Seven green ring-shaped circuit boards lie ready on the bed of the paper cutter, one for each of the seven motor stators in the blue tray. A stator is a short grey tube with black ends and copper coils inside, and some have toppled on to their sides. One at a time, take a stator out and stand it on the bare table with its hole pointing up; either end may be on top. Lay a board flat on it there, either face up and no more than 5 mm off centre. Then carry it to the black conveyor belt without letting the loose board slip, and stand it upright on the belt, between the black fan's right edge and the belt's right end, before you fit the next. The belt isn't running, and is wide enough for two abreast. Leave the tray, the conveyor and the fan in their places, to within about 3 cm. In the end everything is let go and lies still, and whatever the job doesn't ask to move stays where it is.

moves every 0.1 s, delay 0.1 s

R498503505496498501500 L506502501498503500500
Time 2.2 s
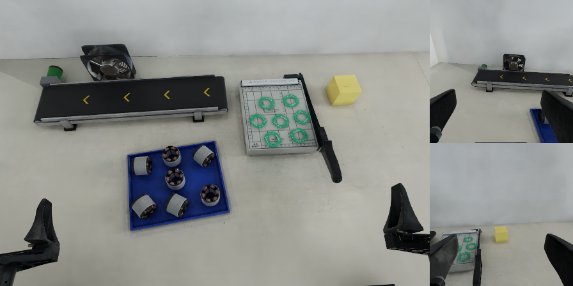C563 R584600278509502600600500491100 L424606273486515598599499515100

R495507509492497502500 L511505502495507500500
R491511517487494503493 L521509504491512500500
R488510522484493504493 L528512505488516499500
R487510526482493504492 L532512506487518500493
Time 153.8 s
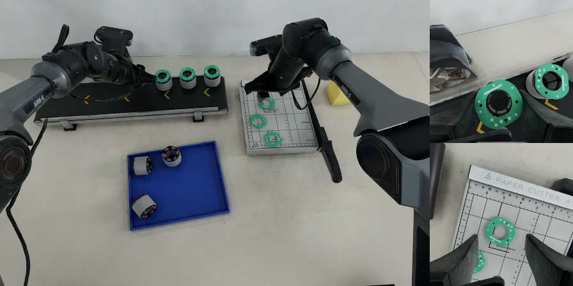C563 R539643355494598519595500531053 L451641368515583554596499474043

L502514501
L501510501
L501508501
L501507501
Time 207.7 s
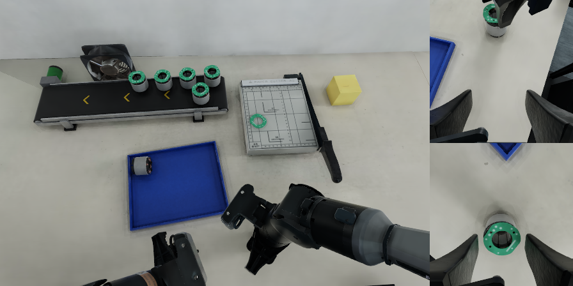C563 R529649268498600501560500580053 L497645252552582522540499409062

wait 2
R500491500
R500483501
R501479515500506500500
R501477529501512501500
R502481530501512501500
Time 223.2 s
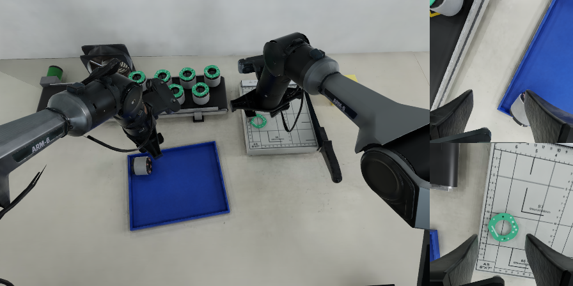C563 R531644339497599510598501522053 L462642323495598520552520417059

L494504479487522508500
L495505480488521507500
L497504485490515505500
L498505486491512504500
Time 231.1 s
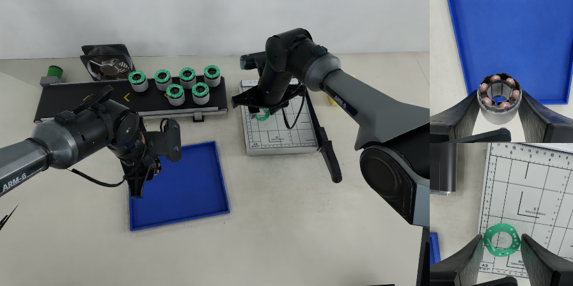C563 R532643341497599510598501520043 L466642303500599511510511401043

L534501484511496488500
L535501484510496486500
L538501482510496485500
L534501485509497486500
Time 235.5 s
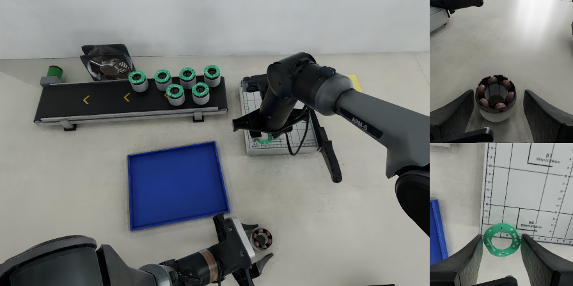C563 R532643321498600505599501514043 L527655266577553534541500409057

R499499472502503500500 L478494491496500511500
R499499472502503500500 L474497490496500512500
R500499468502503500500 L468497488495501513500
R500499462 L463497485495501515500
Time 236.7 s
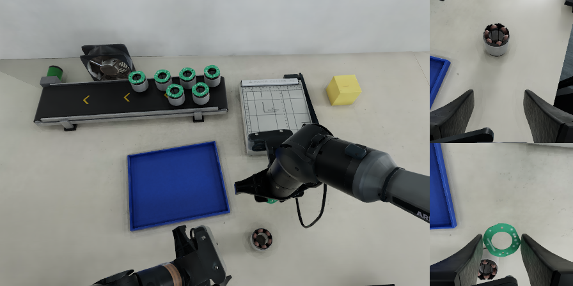C563 R532641286499600504599500511043 L505648255556579524541499409057

R500501470501499500490 L484501495498500506500
R500501474501498500490 L488502497499501504500
R500500476501498500504 L491502498
R501501476501497499500 L493502499
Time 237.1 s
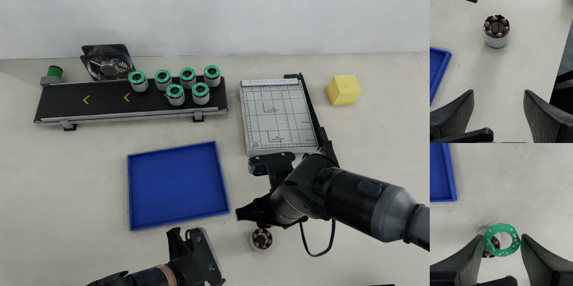C563 R532641275500600504599500514043 L503648254553582522540499409057

R501501478 L494502499
R501501483501498500500 L494502499
R501501487 L495502500
R501501490501499500500 L496501500
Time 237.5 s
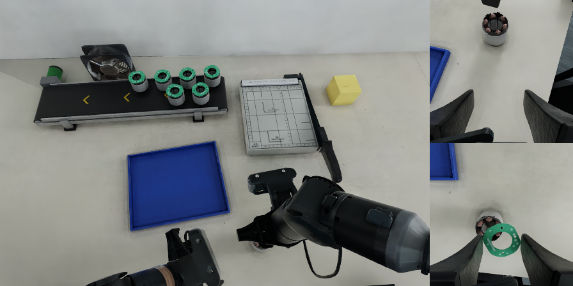C563 R532641268500600504598499517043 L502648254553582522540499408057

R500501491501499500500
R501501491
R501501492501499500500
R501501492500498500500
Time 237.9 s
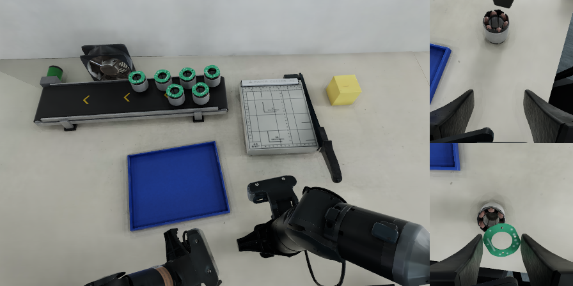C563 R532641265500600504598499519043 L501649254552582522540499408057

R502502494
R502502497
R502502498
R501501499
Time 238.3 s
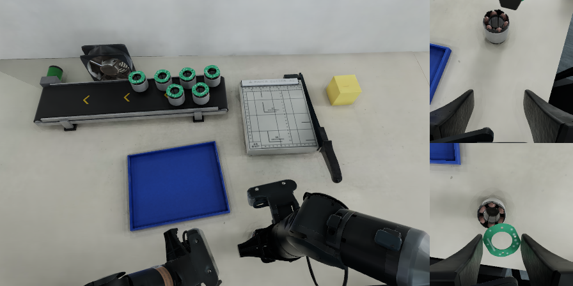C563 R532641264500600504598499520043 L501649254552582522540499408057

hold
hold
hold
hold
hold
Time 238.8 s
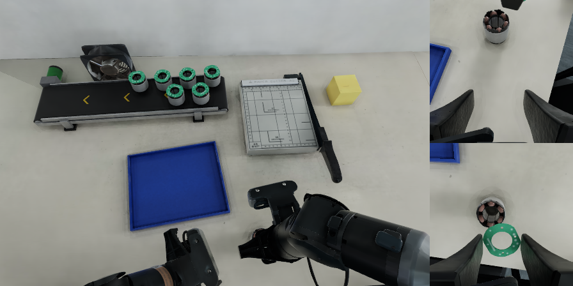C563 R533641263500600504598499520043 L501649254552582522540499408057

hold
R496505504
R492509507
R489514510
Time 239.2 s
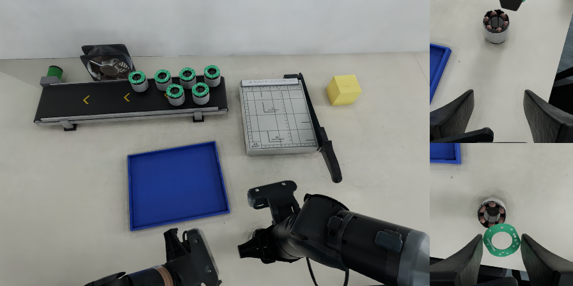C563 R532642264500600504598500520043 L501649254552582522540499408057

R487516513
R488512512
R491509509
R495507506501500500490
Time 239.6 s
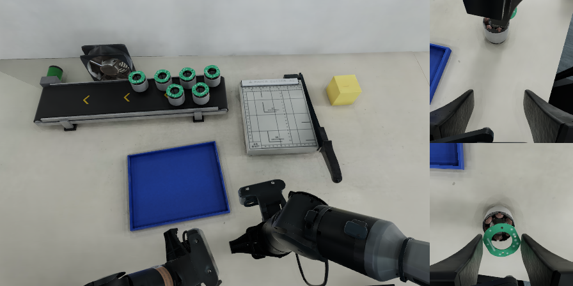C563 R529646266500600504598499520043 L501649254552582522540499408057

R497506505501500500504
R498506504
R499507502500501499490
R500507501
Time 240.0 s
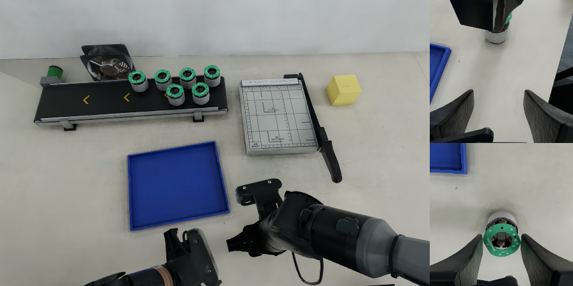C563 R528647267499600505598500521043 L501649254552582522540499408057

R501507501499501499504
R501505501
R501504500
R502504500
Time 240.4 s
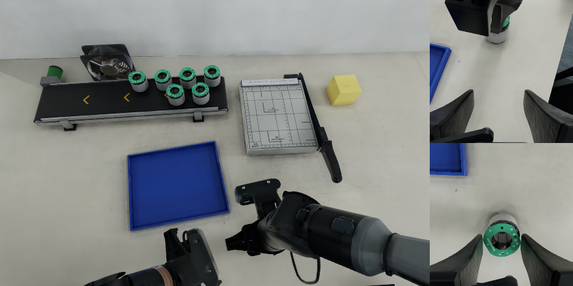C563 R527648267499600505598500520043 L501649254552582522540499408057

R502504500
R502504500
R501503500
R501502500500500499514
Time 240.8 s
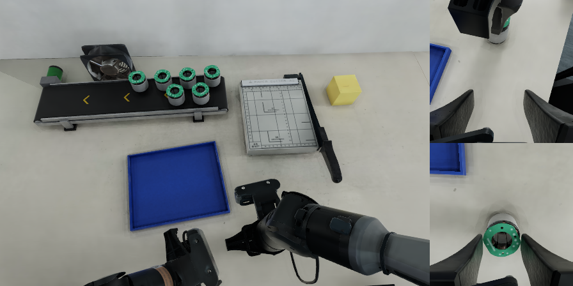C563 R528649267500600504598499520043 L501649254552582522540499408057

R501501500500500500511
R500500500500500500506
hold
hold
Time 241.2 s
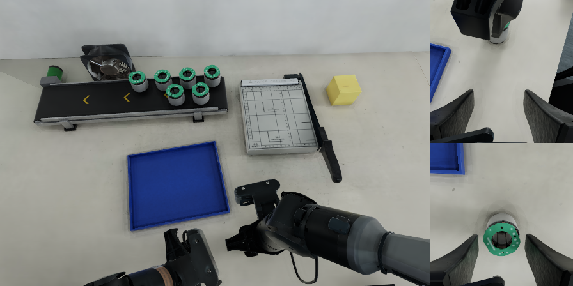C563 R528649267500600504598499520053 L501649254552582522540499408057

hold
R500491500
R500483500
R506470501501499500500
R512460503501497501500
R516456503501496501500
R524462503501495501500 L504500502
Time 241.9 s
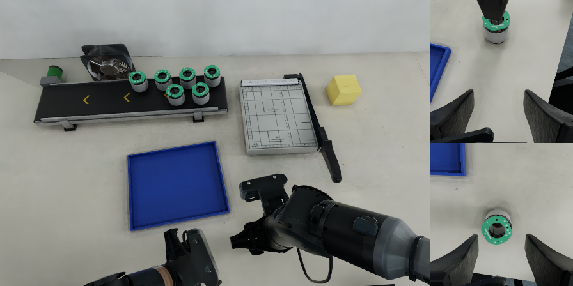C563 R531639268499600505598500522053 L501649254552582522540499408057

R531468503501494501500 L508499503
R535473503501494501500 L511499505
R528482499500495501500 L511500505
R531490498500496501500 L518500508
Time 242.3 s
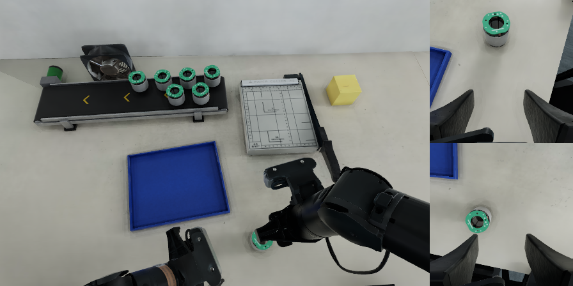C563 R541630271497600508596500527053 L503648255553582522540499408057

R536496499500497501500 L525500511
R542499500501497501500 L531499514499499500500
R532499500501497501500 L525499511
R528504500 L524500510
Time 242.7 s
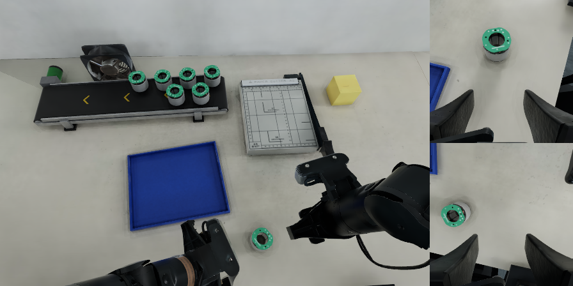C563 R552630272497600509596501529053 L510648258553582522540499408057

R525508500501499501500 L523501510
R523510500502500501500 L523501510
R518508502503500501500 L520500509
R514506504503500502500 L517501507
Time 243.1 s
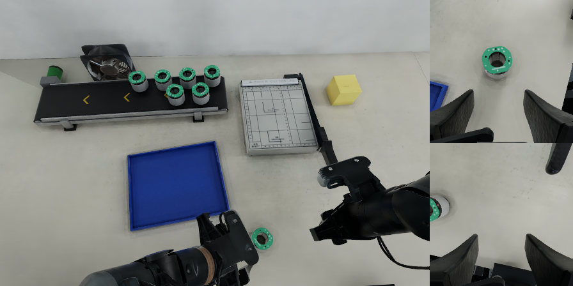C563 R562633272498600509596500529053 L518647262552582522541499409057

R510504504503500502500 L514501506
R507503503503500502500 L511501505
R505503502503500501500 L510501504
R504504502 L509501504
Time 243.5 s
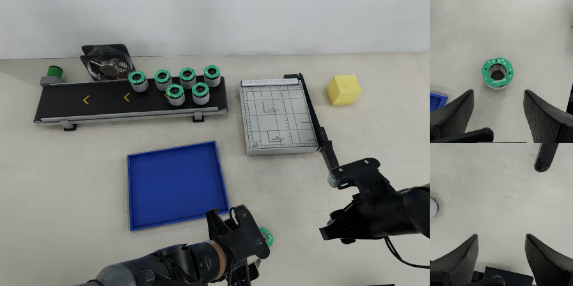C563 R566635273497599510596500528053 L521647263552582522541499409057

R504504502 L509501504500500501500
R504504502 L509501504
R503503502 L508501503
R501502502 L506502502
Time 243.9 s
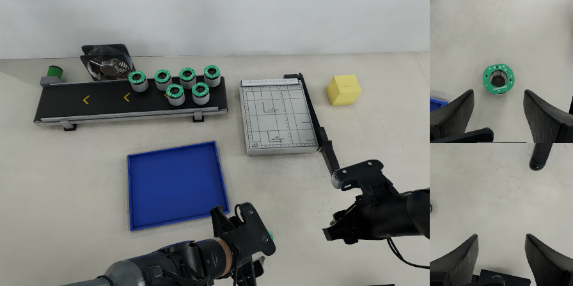C563 R568637273497599511596499528053 L523647264552583523541499409057

L505502501
R498500501 L504501500
R498500500 L504501500
R498500500 L504501500
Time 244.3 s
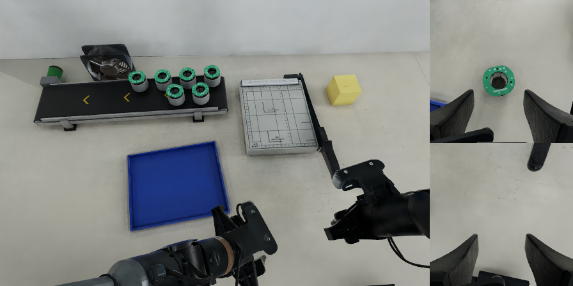C563 R568637273497599512596500528053 L523647265551583523541499409057

L504501500
L503501500
hold
hold
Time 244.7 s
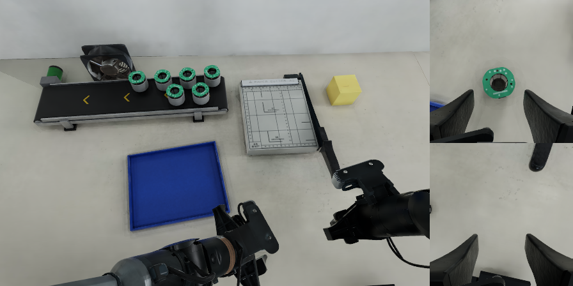C563 R568637273496599512596500528053 L524648265551583523542499409057

hold
hold
L503505502
L506510503
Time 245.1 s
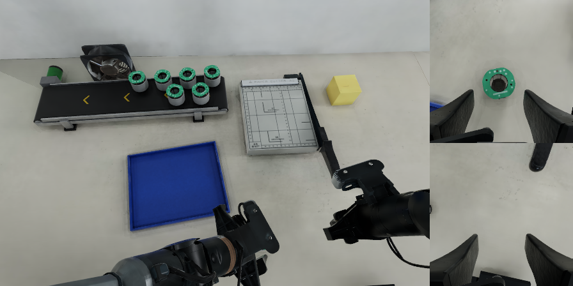C563 R568637273496599512596500528053 L524648265551583523541499409057

L512517505
L517522506
L516518506
L513513505
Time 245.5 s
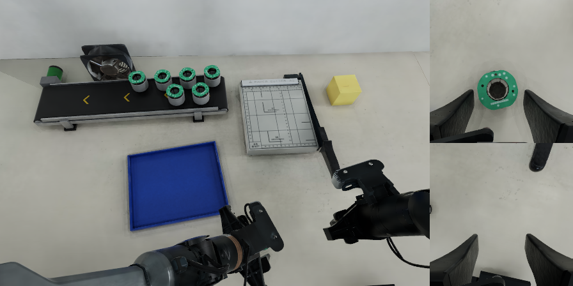C563 R568637273496599512596500528053 L527656266550584521541499409057

L509505504
L506501502
L504498502
L503498501
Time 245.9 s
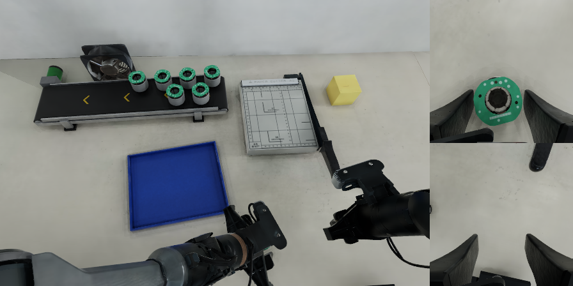C563 R568637273496599512596500528053 L529658267550584522541499409057

L503498501
L502498501
L502498501
hold
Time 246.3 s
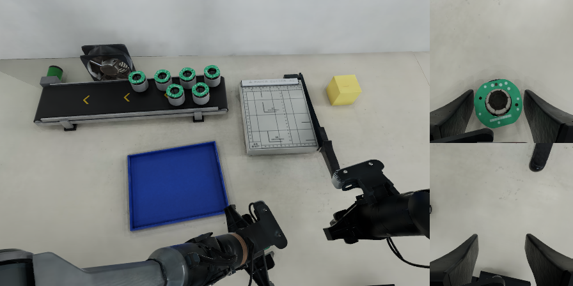C563 R568637273496599512596500528053 L529657267551583522541499409057

L500499500501500500479
L500500500501500500479
L500500500500500500491
L500500500500500500494
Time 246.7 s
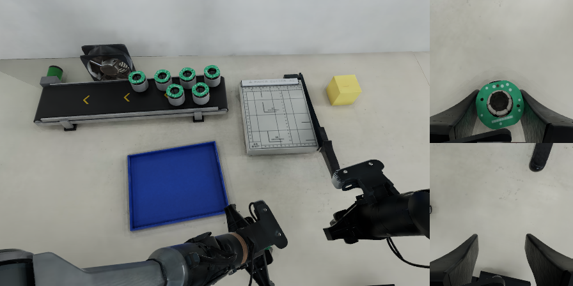C563 R568637273496599512596500528053 L529657268551583523541500409043

L500500500500500500494
L500500500500500500494
L500494500500500500504
L500487500
L500473500
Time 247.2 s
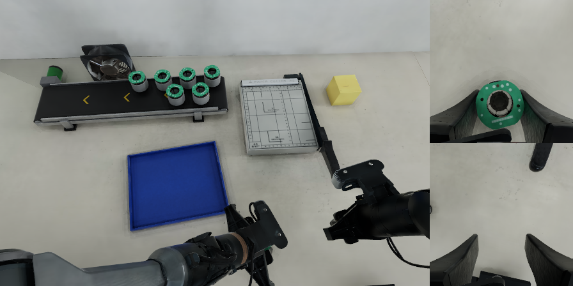C563 R568637273496599512596500528053 L529657267550583522541500409043

L501459500
L503458501
L504464502
L502477502
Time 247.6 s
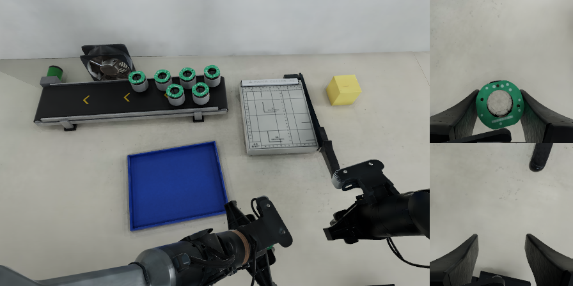C563 R568637273496599512596500528053 L529647267550584522541500409043

L502486501
L502490501
L503490501
L503490501
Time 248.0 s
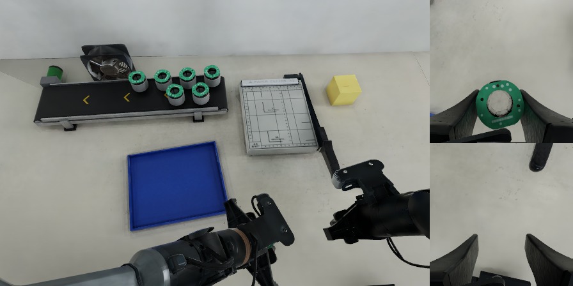C563 R568637273496599512596500528053 L528646267549584522541500409043

L503490501
L504492501
L503495501
L501498500
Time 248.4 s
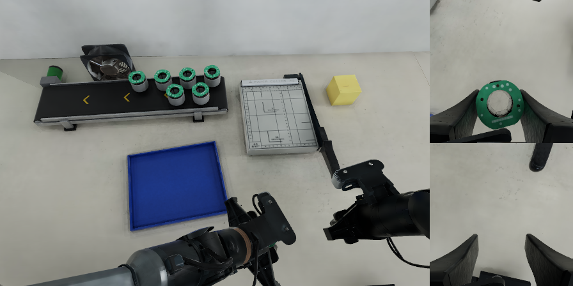C563 R568637273496599512596500528053 L529644268551583523542500409043

hold
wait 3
L495500506500498500500
L490499512500496500500
L482498523500492500500
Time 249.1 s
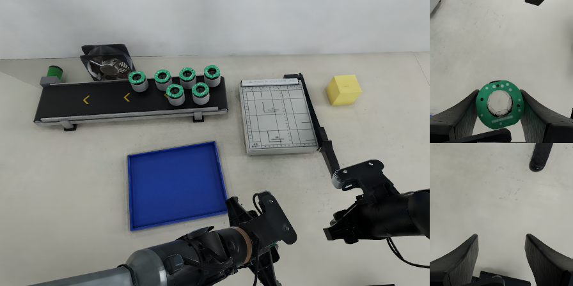C563 R568637273496599512596500528053 L529643268551583523542500409043

L474499532499489500500
L471500535499488501500
L470501535500488501500
L470501534500488501500
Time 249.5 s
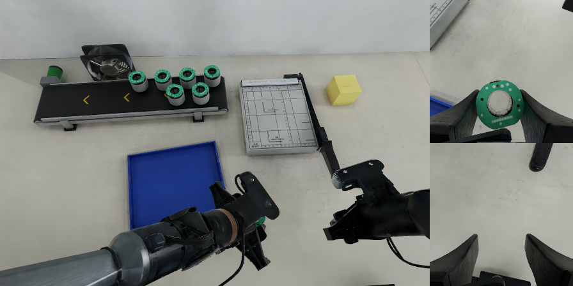C563 R568637273496599512596500528053 L522642278549583529552499414043

L469500535499488501500
L476501526499491501500
L476501525500491501500
L474500528500490501500
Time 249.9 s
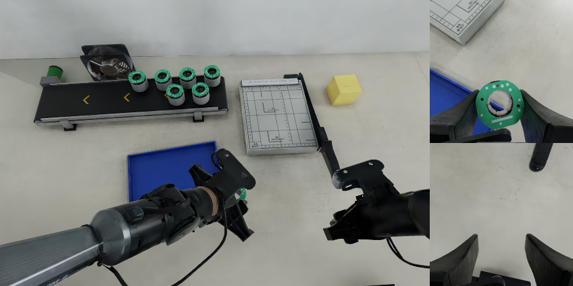C563 R568637273496599512596500528053 L513641289544583535563500422043

L471500532499488500500
L476501526499490500500
L477500526499491501500
L476499529500490501500
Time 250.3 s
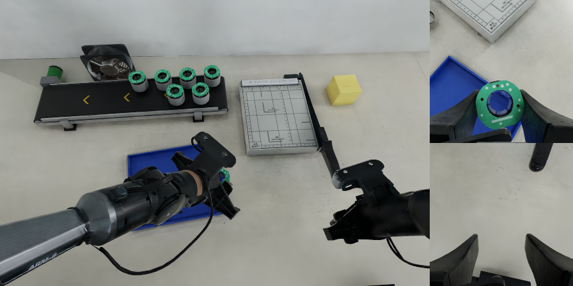C563 R568637273496599512596500528053 L505641297540583539571499429043

L474498533500489500500
L479498527500490500500
L479500528500491500500
L476501531499490500500
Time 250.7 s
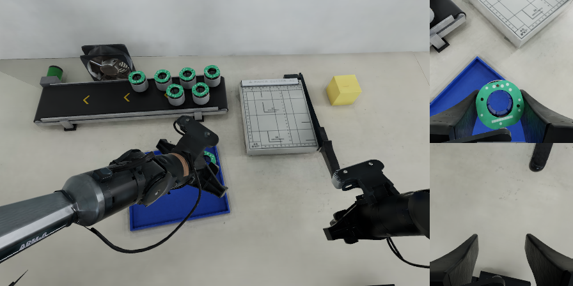C563 R568637273496599512596500528053 L498639307535582544579500438043

L473502534499489501500
L478503527499491501500
L478503526499491501500
L476503529499491501500
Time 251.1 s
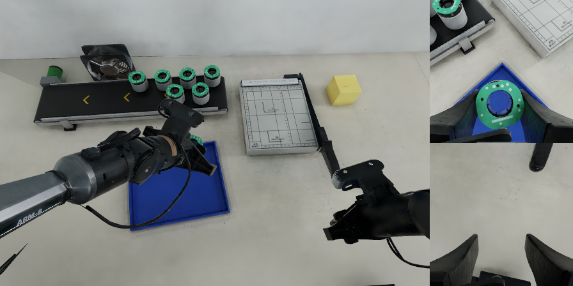C563 R568637273496599512596500528053 L490638316530582548585500447043

L472502534499490501500
L478503527499492501500
L478503526499492500500
L476503529499492500500
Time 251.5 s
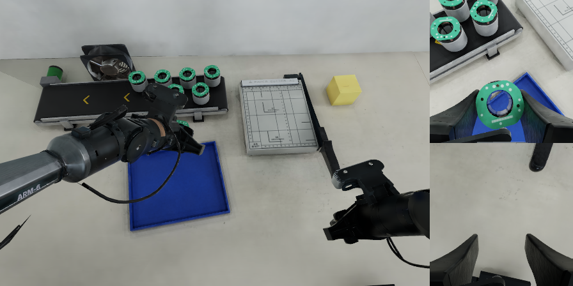C563 R568637273496599512596500528053 L483637325525582551590500456043

L473502533499491501500
L477503526499492501500
L478503526499493500500
L475503529498492500500
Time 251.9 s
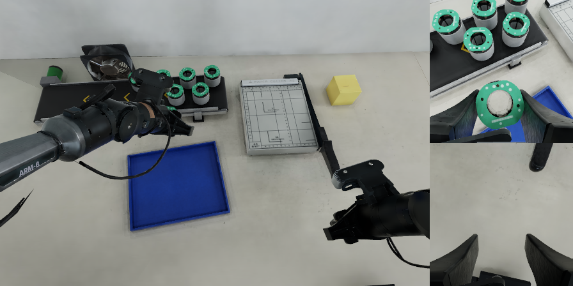C563 R568637273496599512596500528053 L475637334521582553593500464043

L472503534498491500500
L478503525499493500500
L479505525499494500500
L478506529499494500500
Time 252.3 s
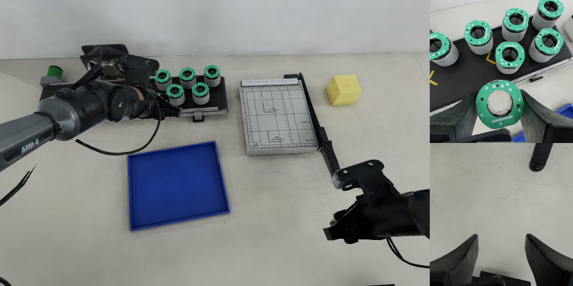C563 R568637273496599512596500528053 L468636344516582554596500472043

L479507528499494500500
L481512528499495500500
L486518526499496500500
L492520519499497500500
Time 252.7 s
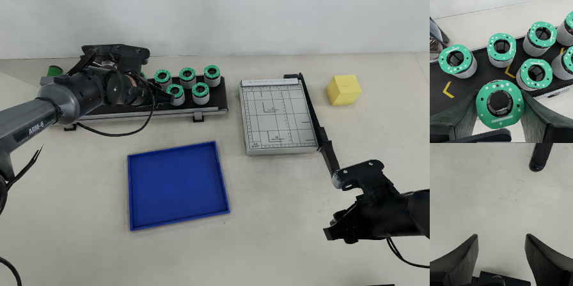C563 R568637273496599512596500528053 L462639353513582555597500478043

L496520511
L498516506
L498512505
L498508505
